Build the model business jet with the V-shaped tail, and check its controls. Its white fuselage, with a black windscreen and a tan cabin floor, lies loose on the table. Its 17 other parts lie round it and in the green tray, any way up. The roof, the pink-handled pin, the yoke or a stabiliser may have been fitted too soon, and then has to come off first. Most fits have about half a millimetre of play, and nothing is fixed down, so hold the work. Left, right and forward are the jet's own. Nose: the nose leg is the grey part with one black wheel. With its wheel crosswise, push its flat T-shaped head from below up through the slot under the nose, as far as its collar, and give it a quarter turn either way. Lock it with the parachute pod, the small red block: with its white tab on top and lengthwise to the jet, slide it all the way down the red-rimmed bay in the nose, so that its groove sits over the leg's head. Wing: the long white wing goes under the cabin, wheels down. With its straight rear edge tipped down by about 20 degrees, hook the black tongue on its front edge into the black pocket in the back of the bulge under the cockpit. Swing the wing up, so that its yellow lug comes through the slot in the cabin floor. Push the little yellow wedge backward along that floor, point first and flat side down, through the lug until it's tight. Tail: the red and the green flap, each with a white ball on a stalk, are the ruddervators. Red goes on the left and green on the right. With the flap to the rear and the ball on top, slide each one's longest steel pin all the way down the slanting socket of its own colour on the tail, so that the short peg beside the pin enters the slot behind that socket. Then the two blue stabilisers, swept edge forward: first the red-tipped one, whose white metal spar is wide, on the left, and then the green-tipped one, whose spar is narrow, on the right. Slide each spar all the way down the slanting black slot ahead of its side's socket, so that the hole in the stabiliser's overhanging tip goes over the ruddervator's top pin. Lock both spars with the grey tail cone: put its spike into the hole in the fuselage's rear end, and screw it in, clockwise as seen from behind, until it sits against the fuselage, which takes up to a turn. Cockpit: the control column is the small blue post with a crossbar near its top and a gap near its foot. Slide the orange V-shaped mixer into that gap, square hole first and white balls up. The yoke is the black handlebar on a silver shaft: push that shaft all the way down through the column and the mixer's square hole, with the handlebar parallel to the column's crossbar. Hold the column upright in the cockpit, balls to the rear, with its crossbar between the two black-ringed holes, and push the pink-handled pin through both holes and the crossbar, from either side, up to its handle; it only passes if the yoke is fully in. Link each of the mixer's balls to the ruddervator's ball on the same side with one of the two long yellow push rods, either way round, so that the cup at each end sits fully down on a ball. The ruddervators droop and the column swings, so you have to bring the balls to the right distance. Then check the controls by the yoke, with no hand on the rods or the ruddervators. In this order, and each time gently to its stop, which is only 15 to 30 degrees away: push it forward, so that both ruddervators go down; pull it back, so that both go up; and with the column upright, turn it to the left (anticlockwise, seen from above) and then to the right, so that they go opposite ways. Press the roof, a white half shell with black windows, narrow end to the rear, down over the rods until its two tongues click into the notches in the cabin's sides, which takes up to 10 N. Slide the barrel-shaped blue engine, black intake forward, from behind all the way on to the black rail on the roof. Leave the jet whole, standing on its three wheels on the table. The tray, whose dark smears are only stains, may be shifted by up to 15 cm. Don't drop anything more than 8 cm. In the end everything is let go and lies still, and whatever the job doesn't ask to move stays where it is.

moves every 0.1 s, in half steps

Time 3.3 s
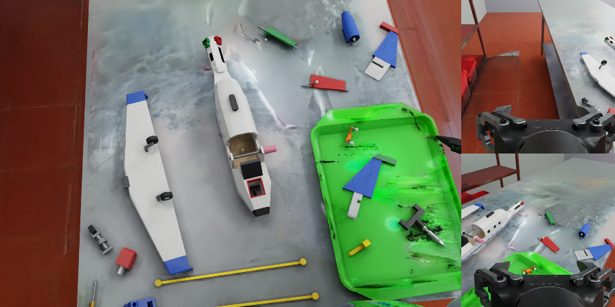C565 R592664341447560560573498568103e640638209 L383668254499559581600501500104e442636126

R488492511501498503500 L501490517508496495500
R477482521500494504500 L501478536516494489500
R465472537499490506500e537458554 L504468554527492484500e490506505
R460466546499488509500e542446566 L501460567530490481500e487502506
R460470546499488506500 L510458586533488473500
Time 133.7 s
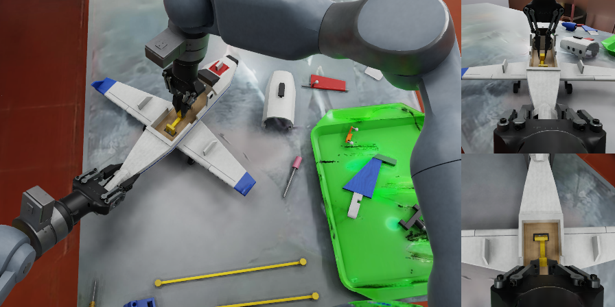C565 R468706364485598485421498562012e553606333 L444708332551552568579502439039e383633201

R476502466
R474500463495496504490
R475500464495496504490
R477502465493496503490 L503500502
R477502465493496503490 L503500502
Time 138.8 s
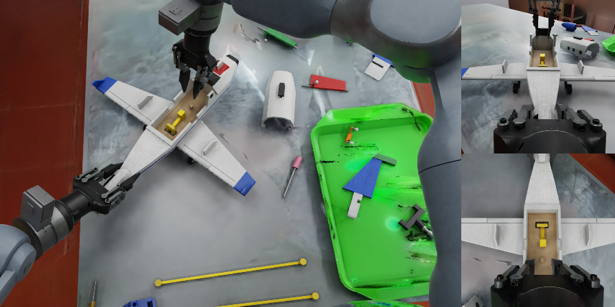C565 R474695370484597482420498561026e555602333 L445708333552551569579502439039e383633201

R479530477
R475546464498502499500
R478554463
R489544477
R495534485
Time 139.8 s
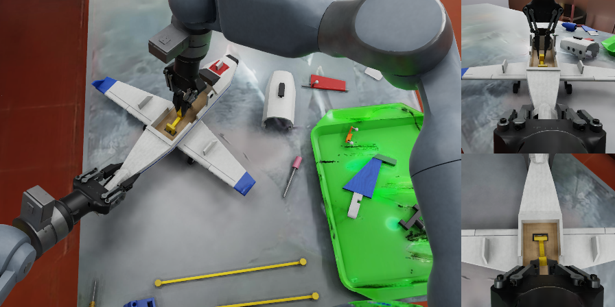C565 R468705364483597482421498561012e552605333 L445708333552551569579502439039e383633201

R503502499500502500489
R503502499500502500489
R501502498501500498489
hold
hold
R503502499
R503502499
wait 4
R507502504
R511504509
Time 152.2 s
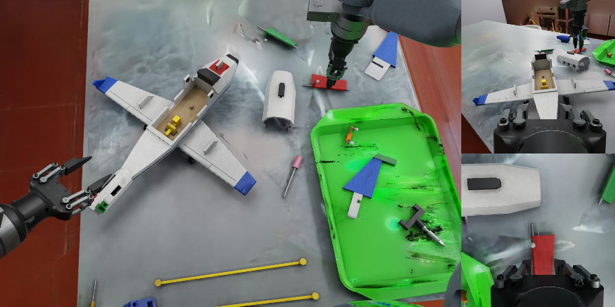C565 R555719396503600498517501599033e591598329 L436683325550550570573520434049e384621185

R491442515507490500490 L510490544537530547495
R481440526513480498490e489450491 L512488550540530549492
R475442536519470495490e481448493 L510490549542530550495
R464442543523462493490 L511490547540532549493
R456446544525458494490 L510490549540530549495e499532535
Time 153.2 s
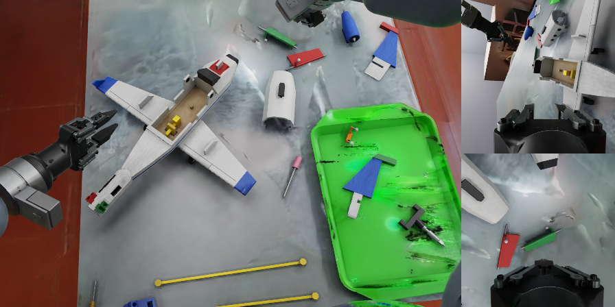C565 R529689418492587548437458565000e586578324 L441678350550540577478592466031e382631204

R500500500500500500500 L500500500500500500495
R500500500500500500500 L500500500500500500500
R494488517511486497500 L500502504509508515500
R469480500506488501500 L509496508506506506500
R492494497
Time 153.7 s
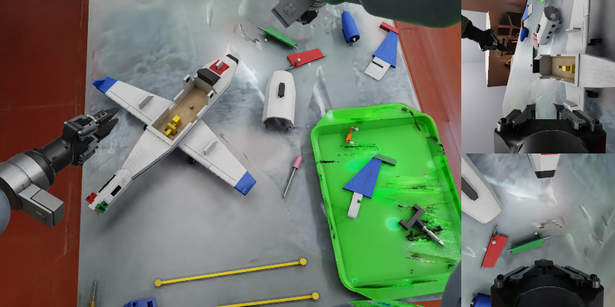C565 R527688418489586551432456559000e584577324 L441678351550540577473591470027e383632206

R497494501
R497494501
R508514491490512494514
R520532479478524486507
R527552475468534480511
R537562474462544474506
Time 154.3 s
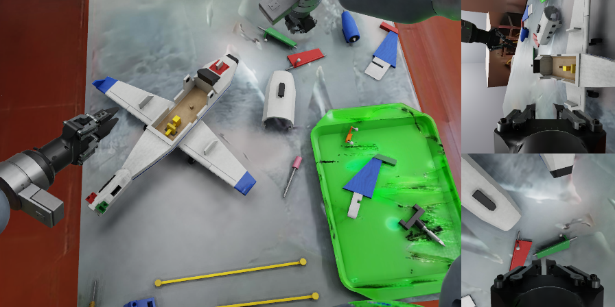C565 R532697412509594532442478579009e575581327 L441678351550540577473591470027e383632206

R533554481467540477510
R523542489476530482507
R520522498486522489506
R511514502493514493500
R504502505497506498500
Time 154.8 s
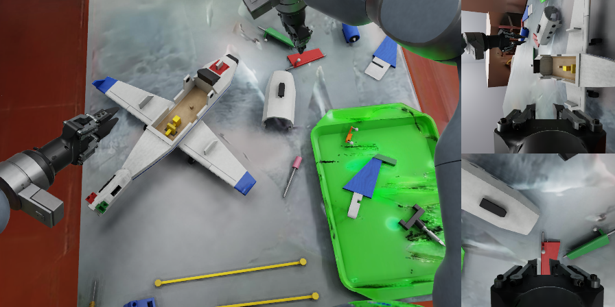C565 R537706408525596512458500591018e560594332 L441678351550540577473591470027e383632206

R501498506
R499496502
R497496501
R497496501
R497496501
R497496501
R497496501
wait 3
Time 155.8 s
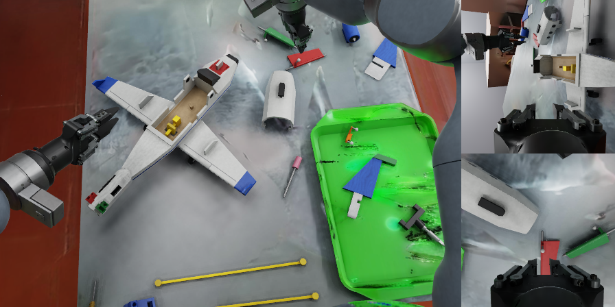C565 R537706409525596511459500591019e559595332 L441678351550540577473591470027e383632206

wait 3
R497524498
R493546496
R494564494
R498564496
R503548502
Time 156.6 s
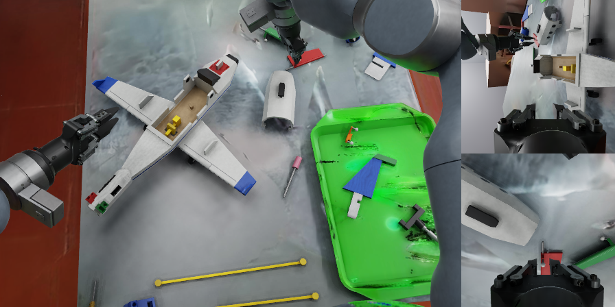C565 R536717408525596511459500591019e558601333 L441678351550540577473591470027e383632206

R506532501
R502514504
R499506502
R499502502501500498481
R498502499501500498481
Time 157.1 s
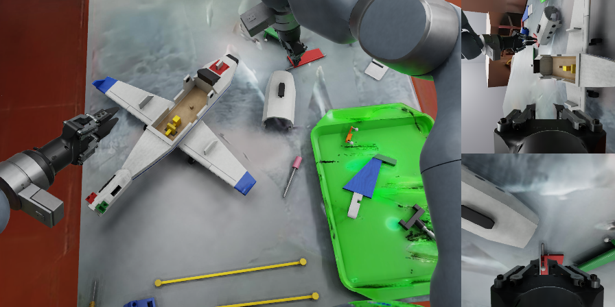C565 R536719408525596511459500591008e557603333 L441678351550540577473591470027e383632206

R500504500500500500489
R503504499
hold
R503504499
hold
R503504499
R503504499
R503504499
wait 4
R501490498 L507496507513506501500
R501476498 L515492514526512504500
R498458499501494498496 L522498518537516504500
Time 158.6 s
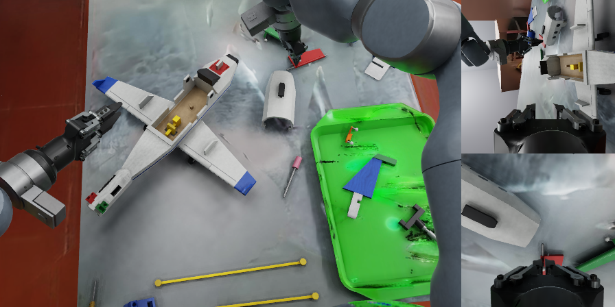C565 R536717408525596511458500591004e558601333 L443675354554529579469594486027e383634208

R494444506503490499496 L526496523546520505500
R488442504504478498496 L527502524548522506495
R488444504505466496496 L523498528548522506495
R466448498507448497496 L515502526539516505495e522552544
R454450495508438498496 L505504522532510506500e522546537
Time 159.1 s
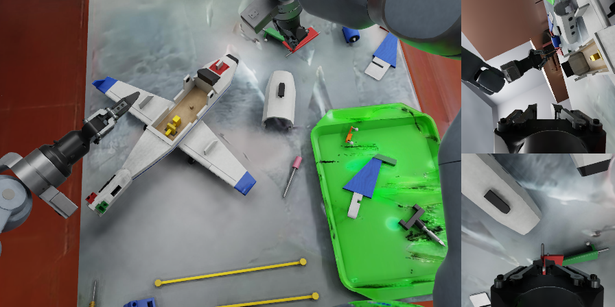C565 R532705409522595524432497573005e561588330 L452672360569501573465588532022e387645217

R440448486508428498496e529438480 L500500514521506504500
R437446484509424496496e533440478 L500502512511504502500
R413448470512420500496 L497500508
R395450456512418503496 L498500503
R390452441512416503496
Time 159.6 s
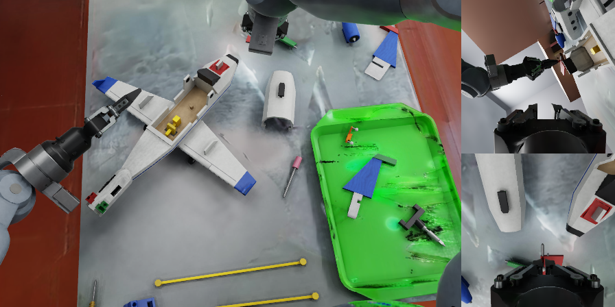C565 R512693404497591542401493509005e567574324 L452671361571496571465585539021e389648221

R391450440515416502496
R397448431518420502496
R404446424519424500496e530464474
R410448414523424498496e532468475
R408448410526422500496
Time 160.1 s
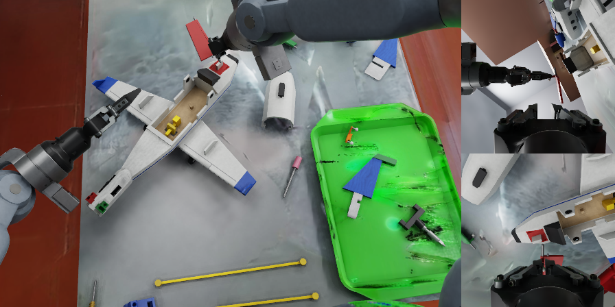C565 R487681388465582544420498439004e572564318 L452671361571496571465585540021e389648221

R421456407530426497496
R435462411534430495496
R455476420530442493496
R467484432528454494496
R479490454521468497496
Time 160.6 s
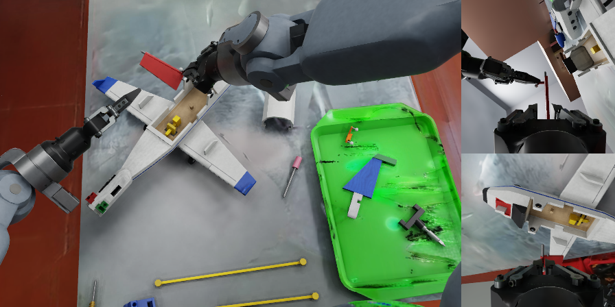C565 R474674370445573541462522410004e573557313 L452671361571496571465585540021e389648221

R486494465514476497496
R493494481511486497496
R491494488508492498496
R494494494504496500496
R497494501e506502501
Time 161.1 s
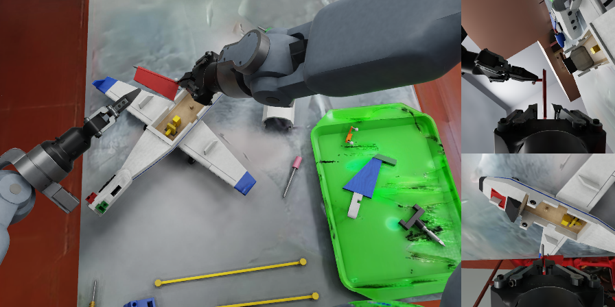C565 R472674366443571540471528408004e572556312 L452671361571496571465585540021e389648221

R499494502
R497494501
R498494499
R497496501
R497496501
R497494501
R497494501
R497494501
R499494502
R499494502
R497494501
R497496501 L522506506
R499496502 L542512512
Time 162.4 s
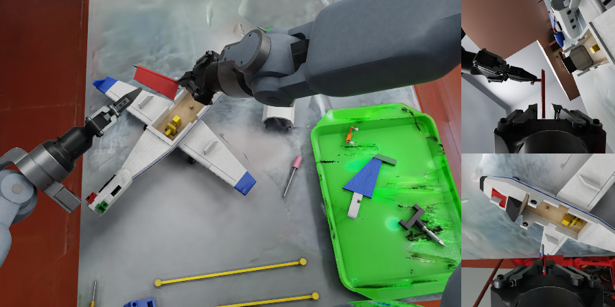C565 R472674366442571540471528409004e573556312 L454672362570496571465585540021e389649222

R499496502 L558512520498500499500
R497496501 L556510523
R497496501 L541504521
R499496502 L526502519
R499496502 L509502512
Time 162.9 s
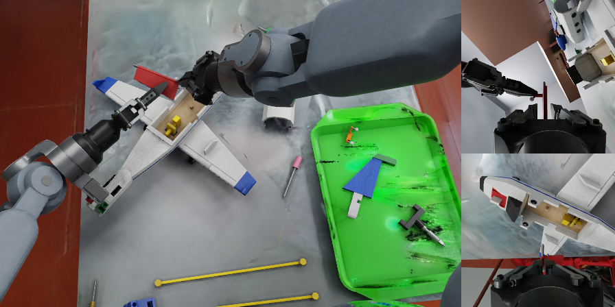C565 R472674366442571540471528409004e573556312 L464674367570496571465585539021e392652227

R497496501 L501500506
R497496501 L498500503500498500479
R499496502 L498500503500498500479
R499496502 L502500501500500500487
R499496502 L502498501500500500495
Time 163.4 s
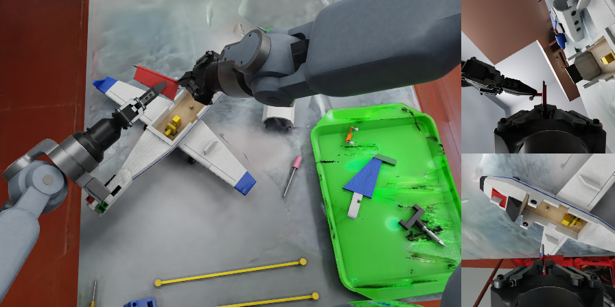C565 R472674366442571540471528409004e573556312 L464674367570496572465585539006e392652227

R497496501 L500498500500500500495
R497496501 L500500500500500500495
R499496502
R499496502
R499496502
R499496502
R499496502
R497496501
hold
R500498500500500500514
R500498500500500500514
R499498502500500500511
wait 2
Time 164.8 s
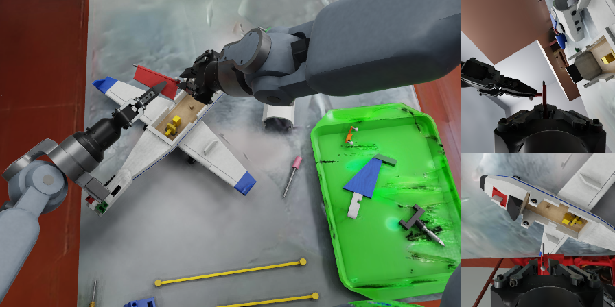C565 R472673366442571540471528409016e574556311 L464674367570496572465585539006e392652227

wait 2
R511484490
R524468480
R524468468488512497500
R520480460474524496500
R489500465463534496506
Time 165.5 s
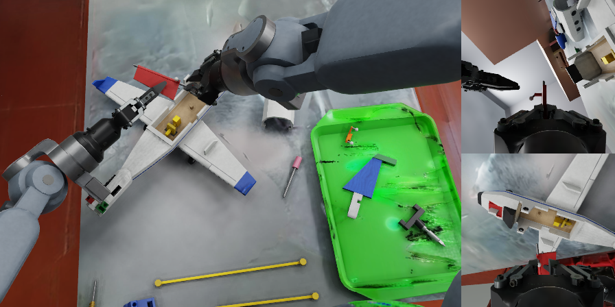C565 R477669359449578537459516410017e576552307 L464674367570496572465585539006e391652226

R475524473454544495506
R465532481452546494509 L460502461498502503495
R466534483452546494506 L418506423497506508495
R463532487453546492507 L395512419498508515495
R465532485451548491505e445548539 L410512428497510517495
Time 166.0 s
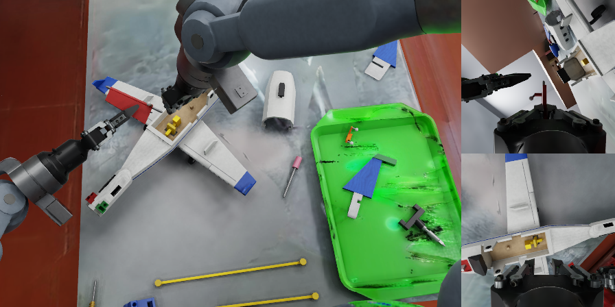C565 R469677351467593515425484436028e560556312 L449676354574503568461583539006e387645216

R463532487452548494507e456560544 L411508438497512520495e485470456
R465534485451548496505 L408510440496512521495e488472462
R467536484452548494507 L407506442496510518495
R468536487453548492505e470582545 L405508441497510520495
R470538488451548491507e486600553 L407508442497510520495
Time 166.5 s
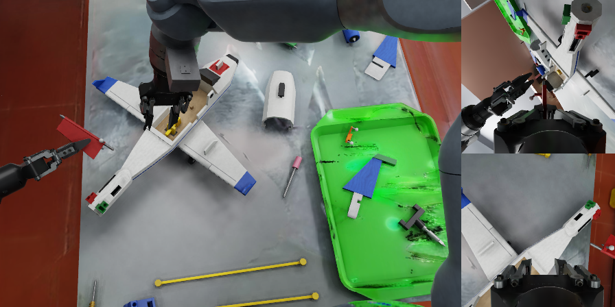C565 R461685344474595484405472485037e550573322 L428679337579519558451577542006e384637208

R466536483449550494505 L408510440496510518495
R466536486452550494507 L408508440497510520495
R466538483450548493505e495606535 L407510442497510520495
R468540483450548493507e505614534 L453522469498508515495
R467538482449552494505 L502536497498504511495
